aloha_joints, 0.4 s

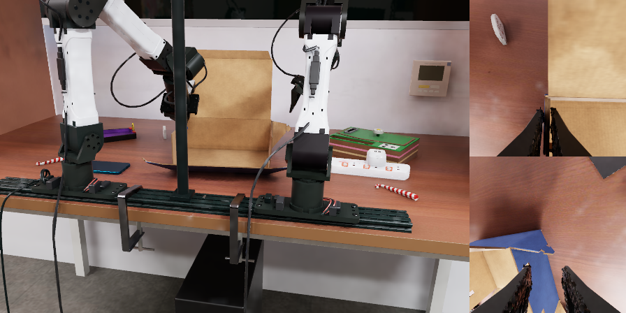R joints -2 113 95 -63 -24 9, 415 -200 131, 17 40 -90, -14 -89 -42, 26. L joints -28 92 52 -17 -22 -27, 370 128 94, 63 9 -77, 12 -99 -2, 5. Camera -749 -257 367, 93 19 -31, 20 -98 1
[-0.493, 1.598, 0.915, -0.295, -0.385, -0.473, 0.06, -0.041, 1.971, 1.658, -1.093, -0.417, 0.164, 0.30]

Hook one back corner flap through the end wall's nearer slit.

[-0.493, 1.598, 0.915, -0.295, -0.385, -0.473, 0.02, -0.051, 1.912, 1.621, -1.075, -0.485, -0.229, 0.30]
